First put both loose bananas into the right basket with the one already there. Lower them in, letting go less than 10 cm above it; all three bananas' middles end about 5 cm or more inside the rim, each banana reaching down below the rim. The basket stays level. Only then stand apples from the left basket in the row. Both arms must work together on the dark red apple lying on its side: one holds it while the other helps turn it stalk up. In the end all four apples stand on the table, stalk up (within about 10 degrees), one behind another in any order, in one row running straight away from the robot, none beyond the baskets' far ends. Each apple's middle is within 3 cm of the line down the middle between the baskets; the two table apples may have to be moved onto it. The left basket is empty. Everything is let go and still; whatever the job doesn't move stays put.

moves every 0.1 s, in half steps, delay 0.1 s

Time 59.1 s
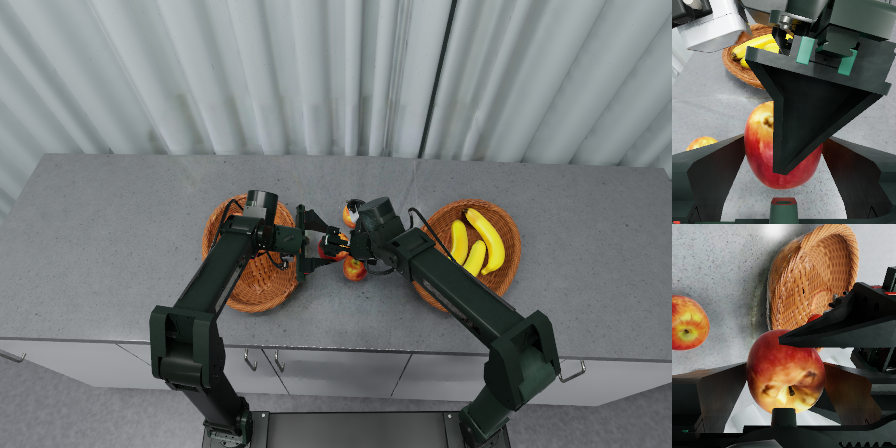C557 R497698365442573535419443486067 L499697364588546513505519402064

R522516494481500445490 L520504496478502442490
R517510498487500458490 L516500497483502453490
R513506499491500468490 L510496499487502464490
R506500500497500484490 L506494500492500478520
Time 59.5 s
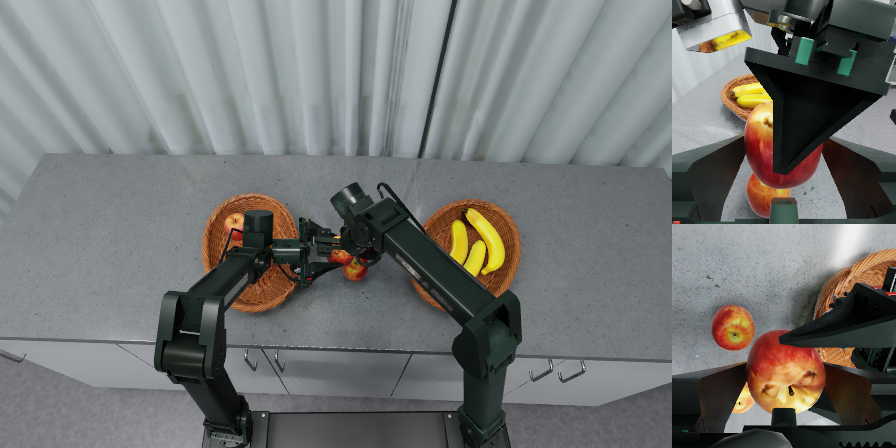C557 R501701364471593524404472490067 L503699363598516510510505401064

L503492500495502491520
L502494499496502495516
L498498501
L483496499
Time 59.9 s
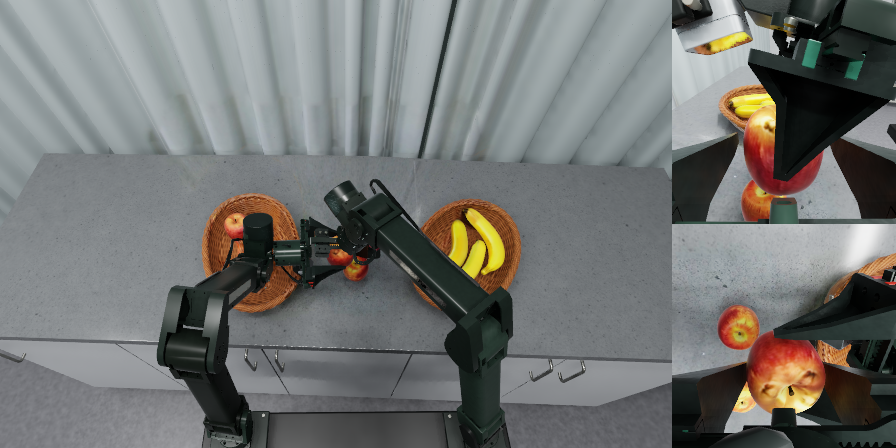C557 R501701364474594523403476490067 L503698363599509510509502400082

L469498498
L452496497
L446492496
R508514491 L447492494
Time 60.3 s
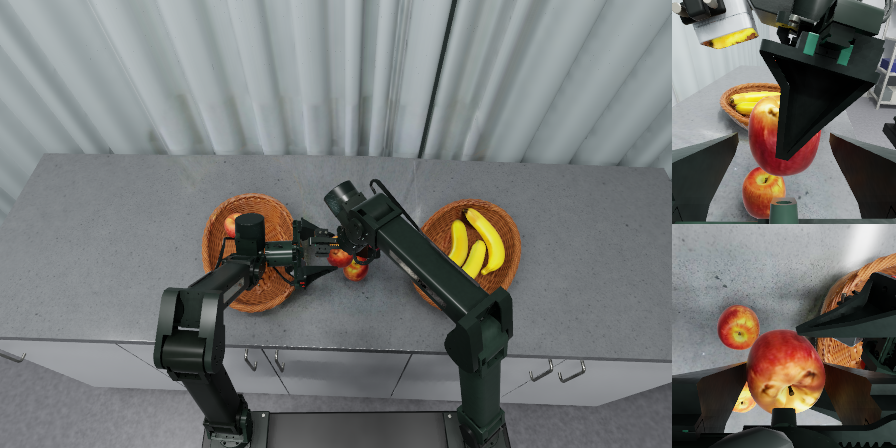C557 R501701364474594523403476490067 L498698363599509509510500400082

R515528481 L452494491
R529554467 L462496490
R537570457 L471500491
R537582457 L479500491
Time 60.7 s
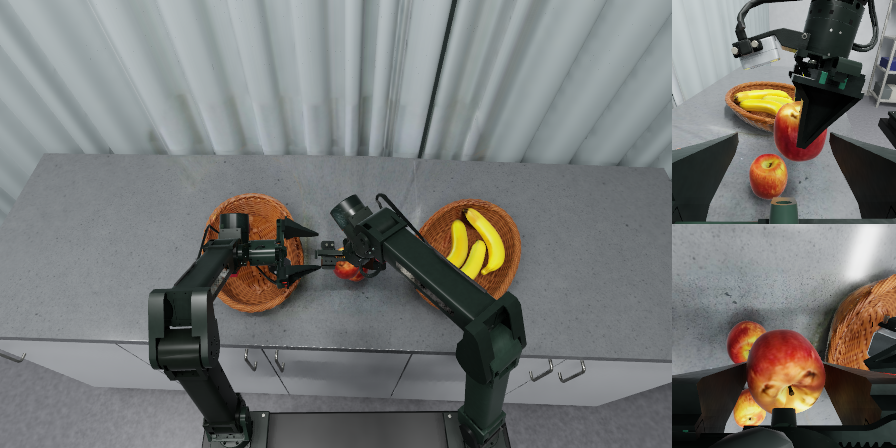C557 R505709358475594522403477490067 L489697362599509509509501400082

R534582463503498503490 L486498493
R520566480 L492496497
R506548495 L494496500
R497522503 L497496500
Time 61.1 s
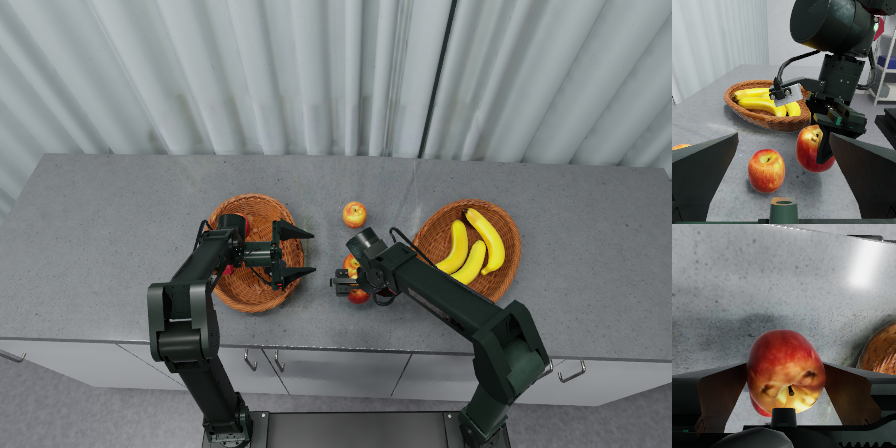C557 R512723351475594522403477490067 L487697361599510508508501400082

R498508501 L497496500
L497496500
L497496500
hold
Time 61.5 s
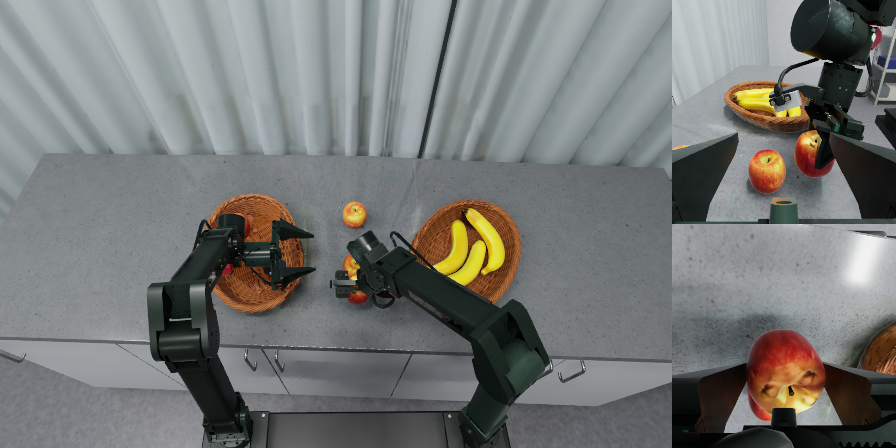C557 R511725351474594523404476490067 L487697361599509509508502400082

hold
hold
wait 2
R500516503 L498504510506500513500
R498532504 L496510520514498525500
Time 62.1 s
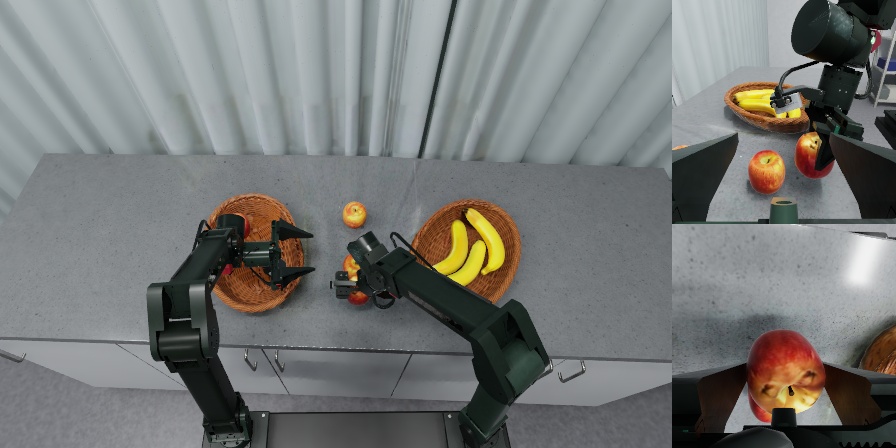C557 R511726351474594523404476489067 L487697362599509509509502400082

R497542503 L485524534526498549500
R497544503 L473532548537500566500
R498534504 L454536556544506581500
R498524504 L439544558543508589500
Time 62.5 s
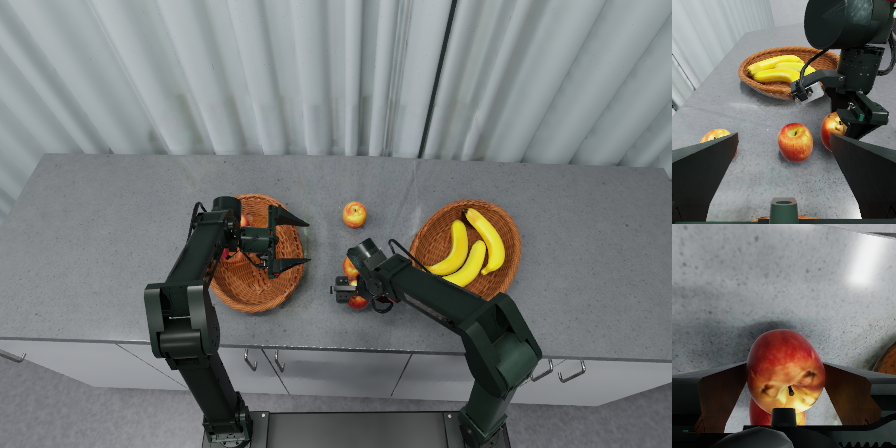C557 R511733351474594523403476489067 L483699370592537513505523403082

R497510503500500500518 L421548558543514595500
R498504501500500500518 L409546560542518596500
R500502500500500500514 L394548561534522597500
L385546560529524600500
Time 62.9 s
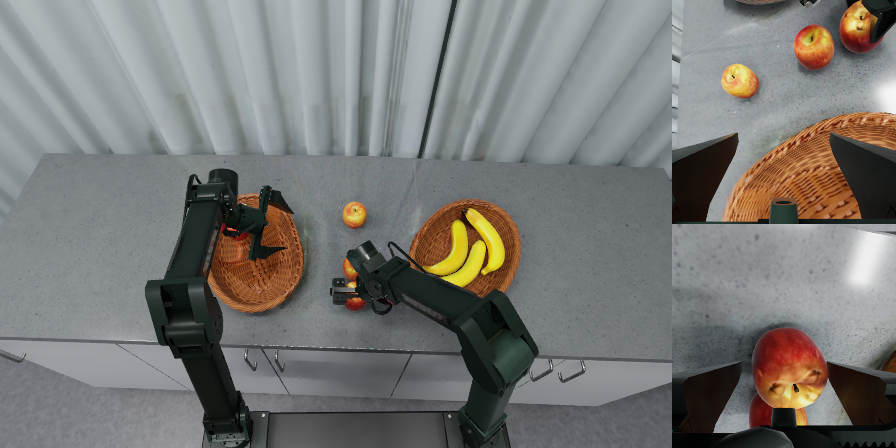C557 R511735352474594523404476489082 L468705382560577522476544413082

L376548555523526602500
L370546555518528603500
R508482493 L378550548513528597500
R512464489 L388550545509524593500
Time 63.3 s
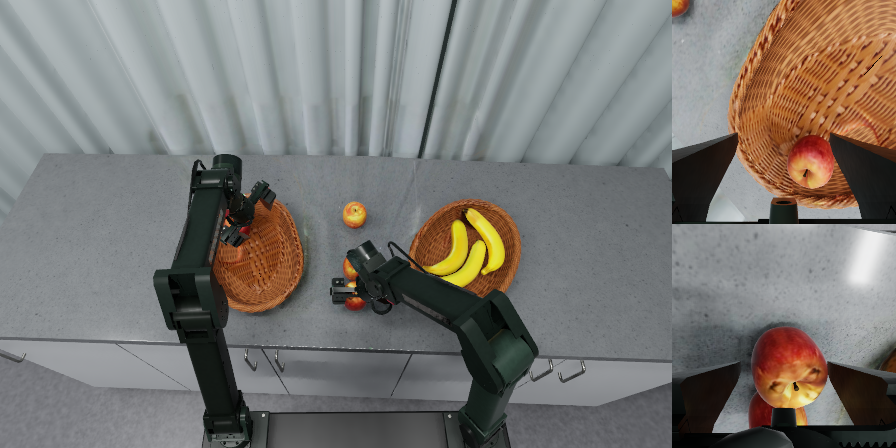C557 R511735351474594523404476489083 L446713392511595528438528427082

R537434484500500497500 L421544531505518573500
R559414483503500495500 L449538521503512556500
R596416488508500488500 L474518512504506531500
R619430494514500480500 L485504510503502516500
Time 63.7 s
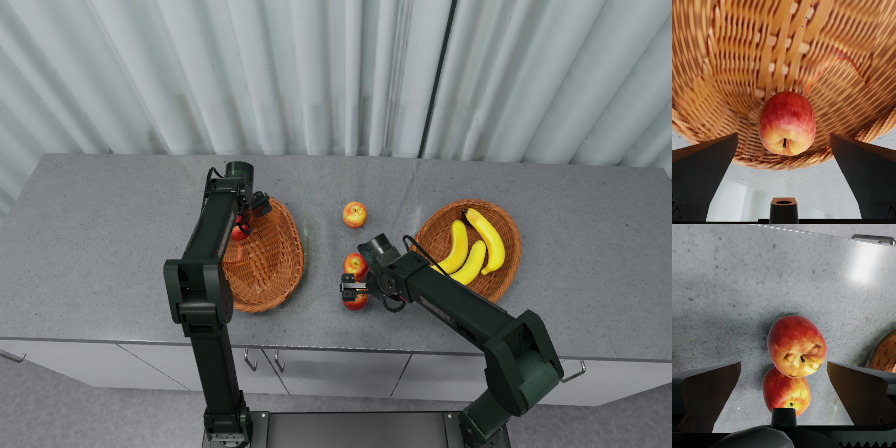C557 R519722349475593525403477489083 L434721396477593530423502436082

R640448500516498476500 L488498508504498507500
R644460501516496473500 L490498506502498506500
R636468506514496477500 L491498505502498506500
R624474508513496481500 L491498505502498506500
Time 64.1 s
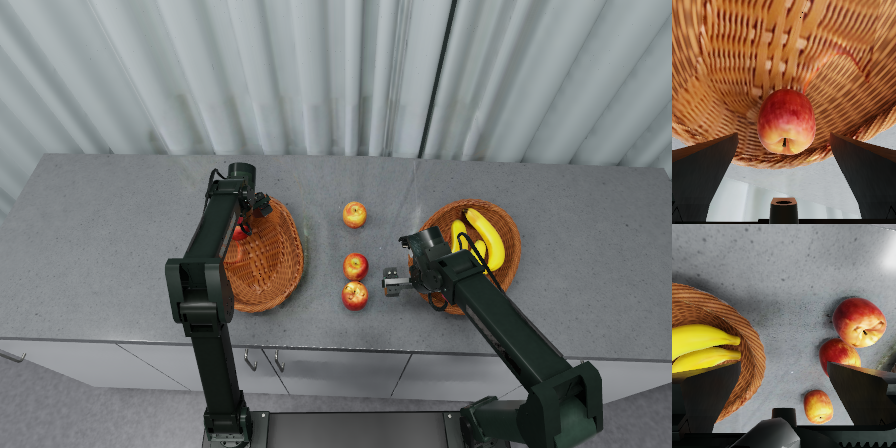C557 R544711350487593535401491488083 L434721396475592531422500437082

R592482505508496485500 L493498504
R562486501506494489500 L496500501
R531492499503496495500
R511496498
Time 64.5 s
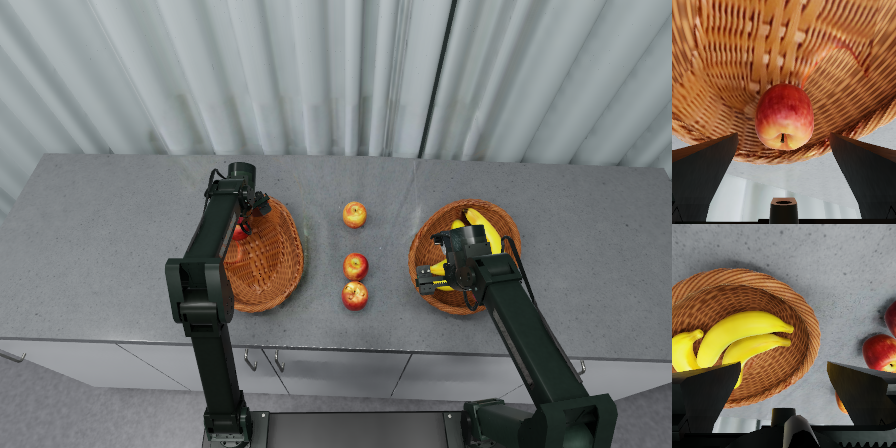C557 R561708351495591540401500487083 L433721397473591531423499436082

hold
hold
hold
L495516507
L491530514
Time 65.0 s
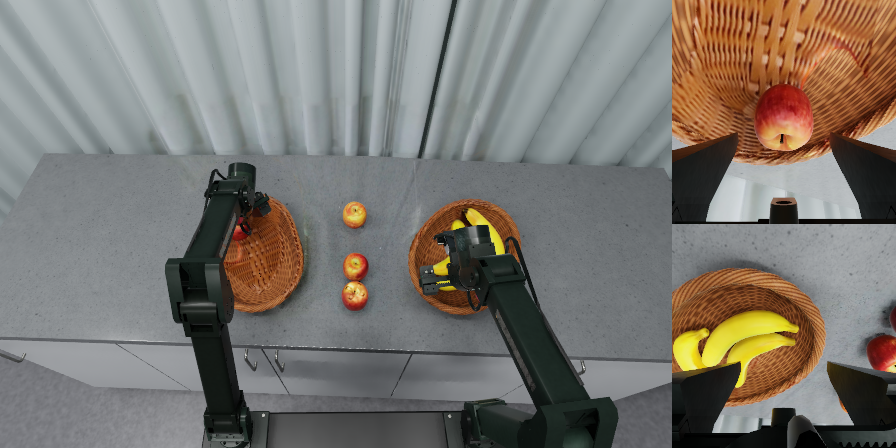C557 R562708351495591541401501486083 L433721397473591532423499436082

L486550517
L482560521
L484552522
L490540519
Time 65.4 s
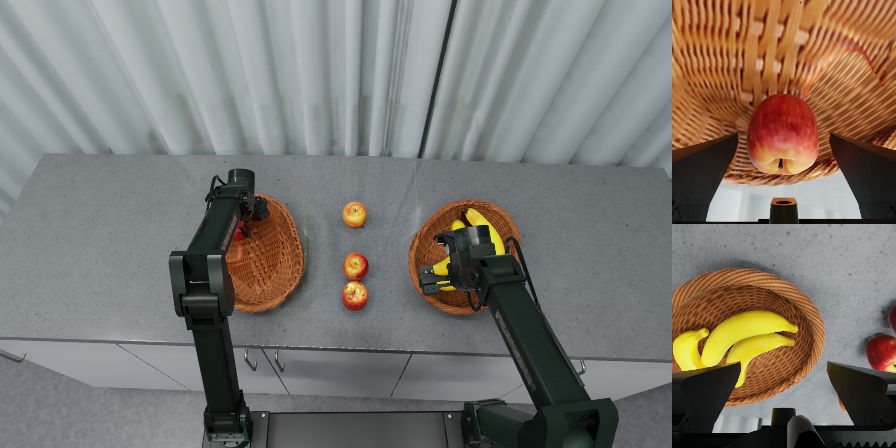C557 R562708351495591541401500486083 L430731400472591531423498436082

L498520513502502499460
L502510506500502497460
L503504503500500497460
L503502503500500497460
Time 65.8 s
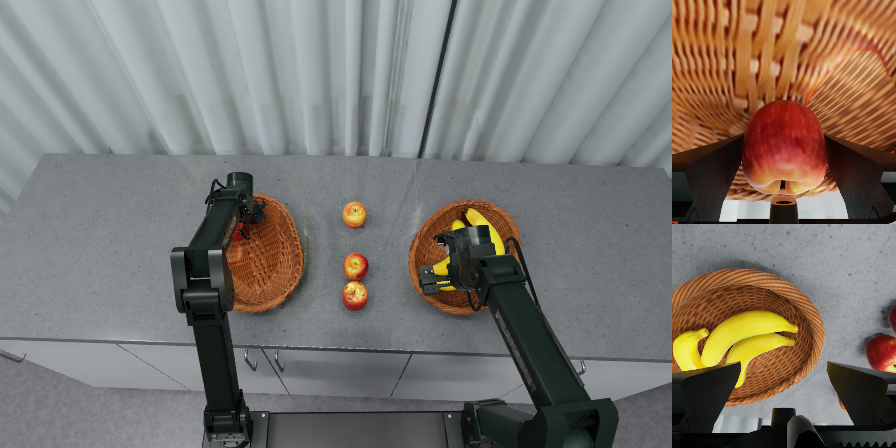C557 R562708351495591540401500486083 L428735402471591531423498436065

L504504502500500497460
L504504502500500497460
L504504502
L504504502
L504484502
L504466499
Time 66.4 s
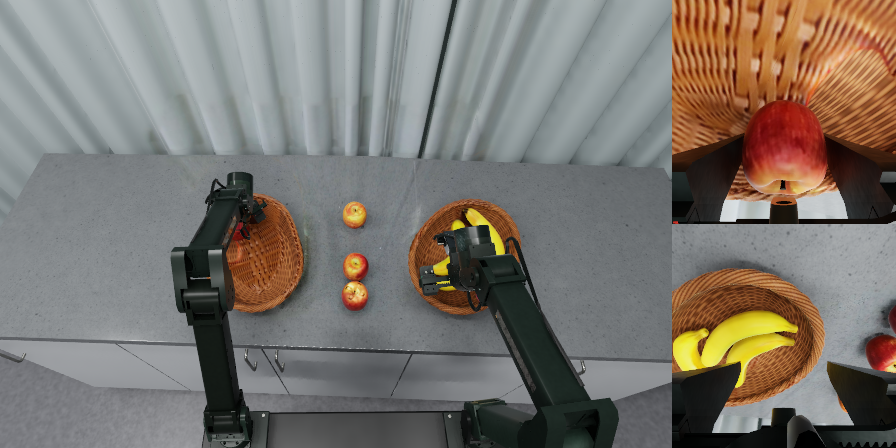C557 R562708351495591540401500486083 L428735402472591531423498436065

L513432494
L524404495
L552396492
L569408485
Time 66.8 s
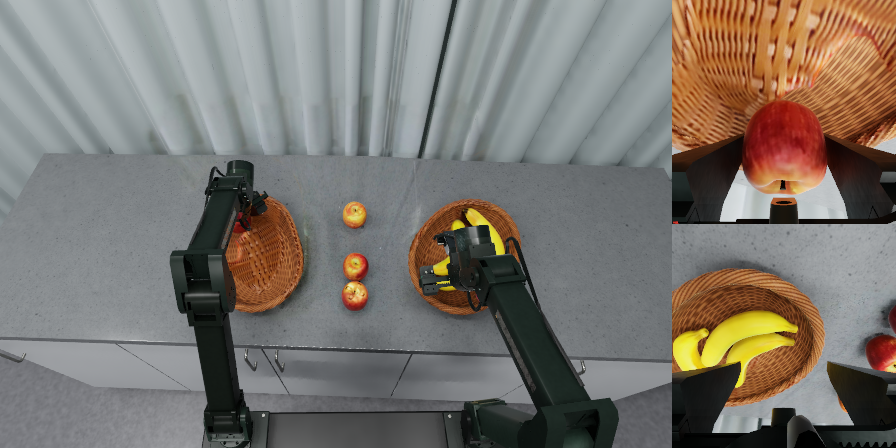C557 R562708351495591540401500486083 L432723403474591531423500436065

L561438481
L542456484
L512474489
L495486494
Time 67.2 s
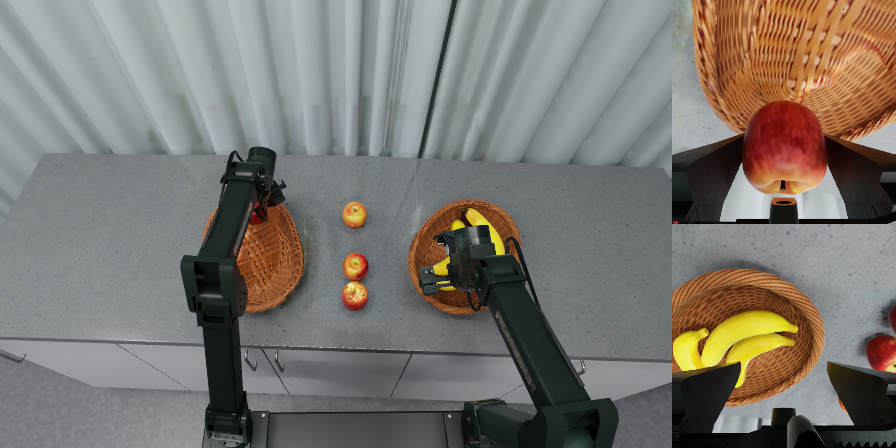C557 R562708351495591540401500486083 L444713401475592531422500437065

L492490497
L493490498
L493490498
L492490499
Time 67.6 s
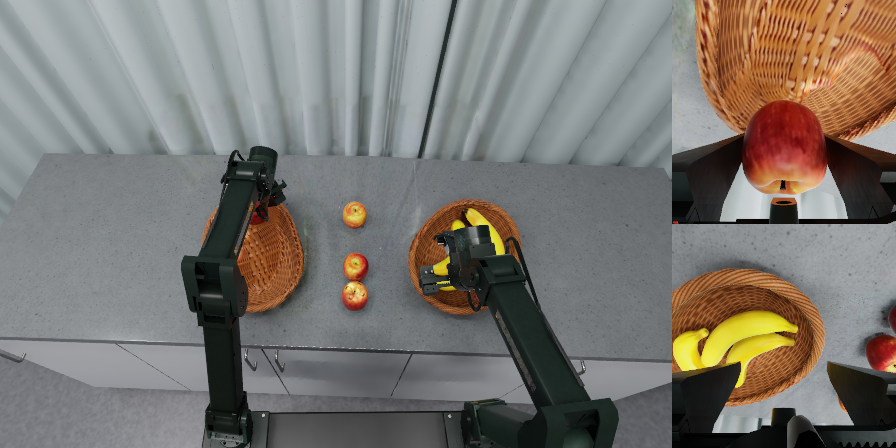C557 R562708351495591540401500486083 L444713401474592531423499437065

L494492500
L497494500
L499496498
L499496498
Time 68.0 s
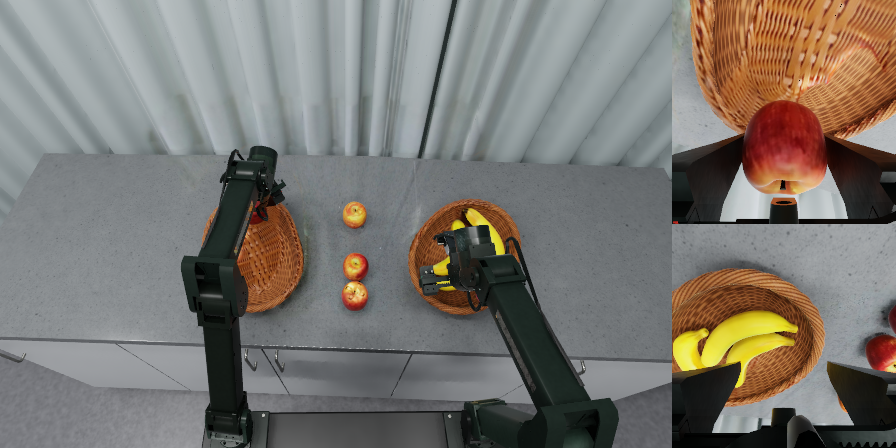C557 R562708351495591540401500486083 L444712401472591531423498436065

hold
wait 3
L517498498499506498490
L534494497499510496490
L570486492498520491490
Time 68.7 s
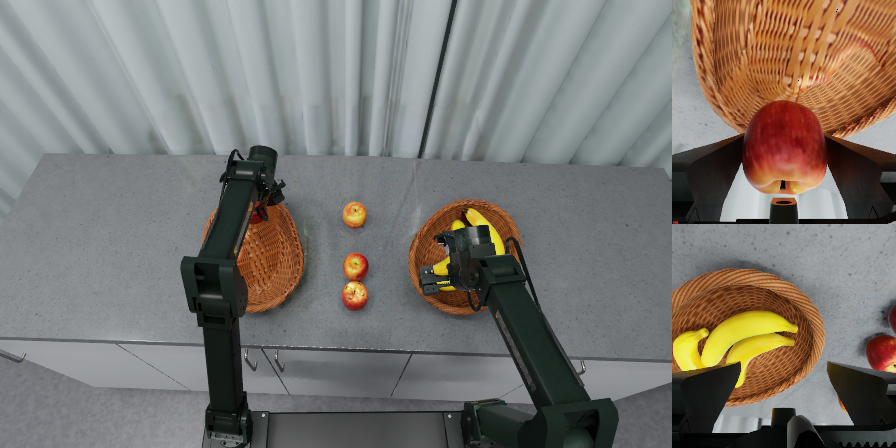C557 R562708351495591540401500486083 L444712400473591531423498437065

L600480490498528489490
L624482487497534487490
L633488485495538486490
L637502484494542484490
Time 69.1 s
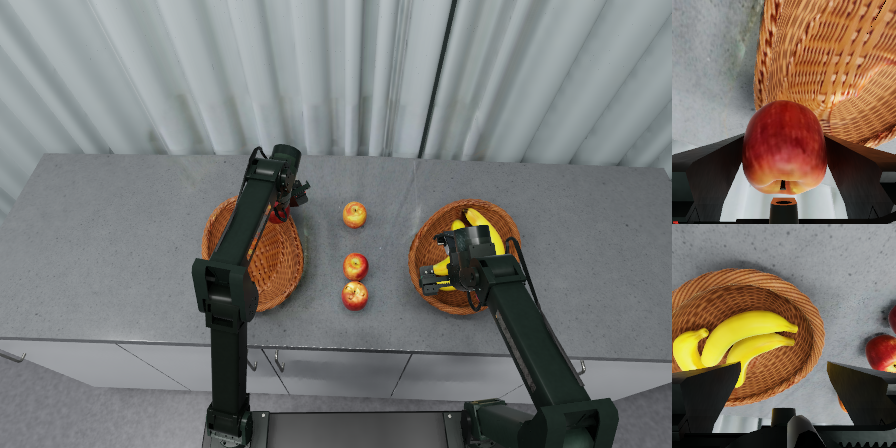C557 R562708351495591540401500486083 L463708399484593534413503450065

L637518484493546482490
L634538484491548481490
L633548488493550480490
L621568490494546481490
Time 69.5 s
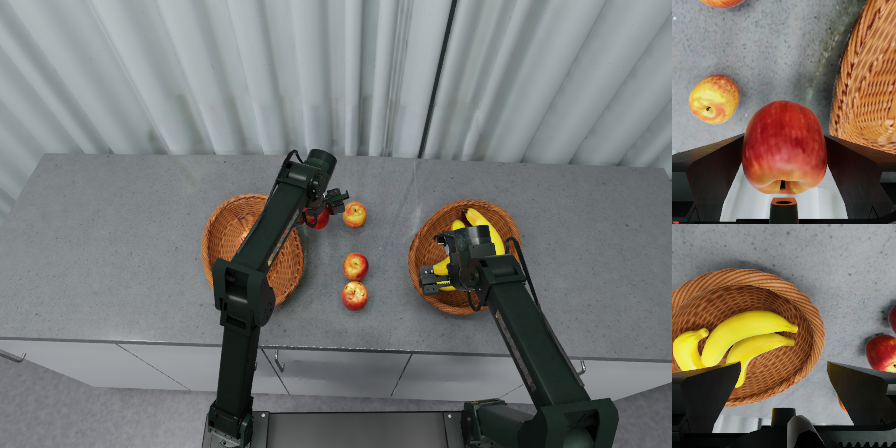C557 R562708351495591540401500486083 L488711395503595532404511476065

L613588489494542484490
L585592495496528490490
L564590497499516493490
L541570501502508496490
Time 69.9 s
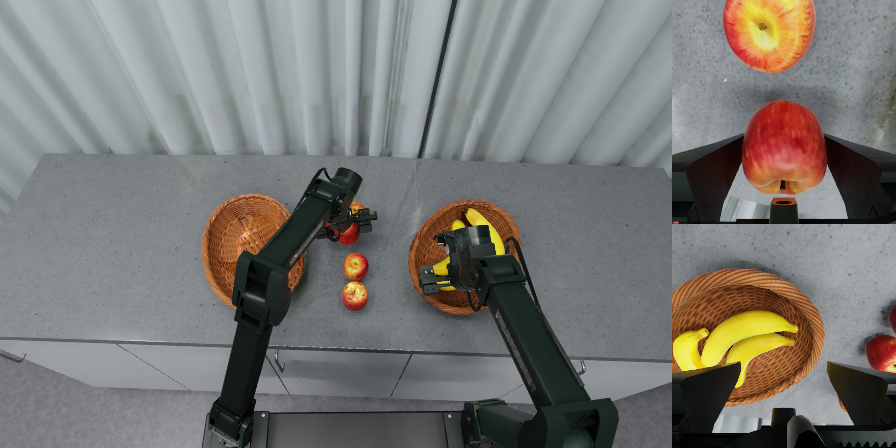C557 R562708351495591540401500486083 L506726393516595526402518496065

L530556503502504496490
L520538504
L515532502
L513520499500502497519
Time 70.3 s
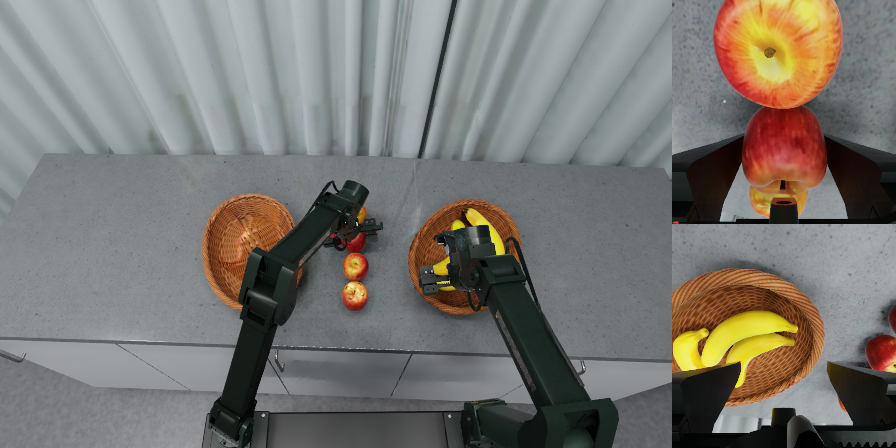C557 R562708351495591540401500486083 L510735393518595527402519498065

L510512499499502498519
L506508500499502498515
L506508500
L506508500
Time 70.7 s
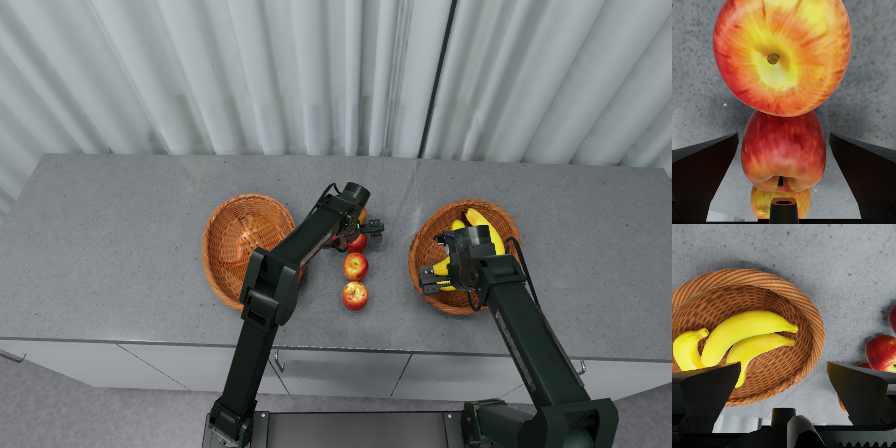C557 R562708351495591540401500486083 L510736393518595527402519498082

L506508500
L504506499
L504502499
hold
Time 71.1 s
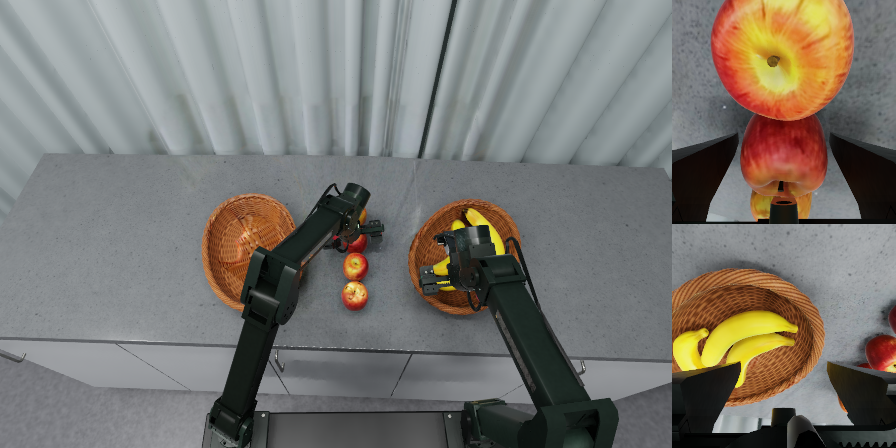C557 R562708351495591540401500486083 L511737393518595527402519498082

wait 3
L498480494
L492460488
L480420475500506503500
L472386468500512506500
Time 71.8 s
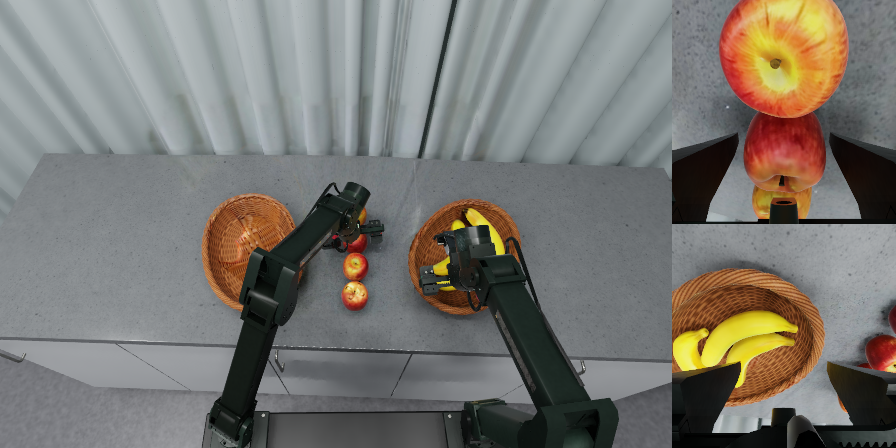C557 R562708351495591540401500486083 L510734392518595526402519499082

L453370461496528517500
L436370457492542528500
L404414451488544532500
L384460450488542532500
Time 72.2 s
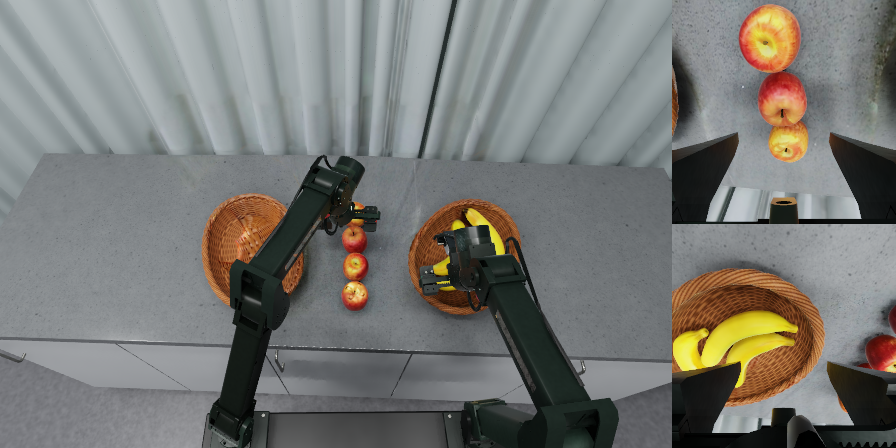C557 R562708351495591540401500486083 L503709387515596523402511517082

L402502461490530525500
L429512474496522517500
L468508485498514507500
L489500496501506502500
